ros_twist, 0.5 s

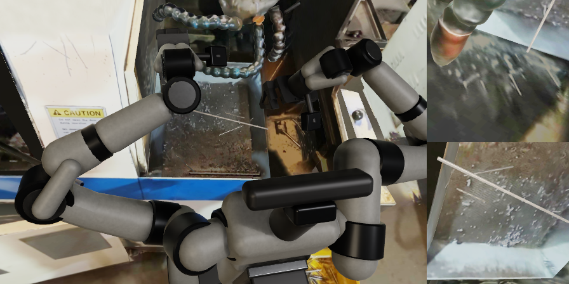R 331 -103 283, 22 27 -94, -25 94 22, 89. L 394 156 372, 54 1 -84, -84 1 -54, 89. Camera -136 182 965, 47 -13 -87, -14 -99 7

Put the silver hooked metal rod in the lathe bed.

right_twist: {linear: {x: -0.040, y: 0.026, z: -0.026}, angular: {x: -0.15, y: 0.08, z: 0.18}}
right_gripper: {position: 0.090}
left_twist: {linear: {x: 0.000, y: 0.000, z: 0.000}, angular: {x: 0.00, y: 0.00, z: 0.00}}
left_gripper: {position: 0.089}
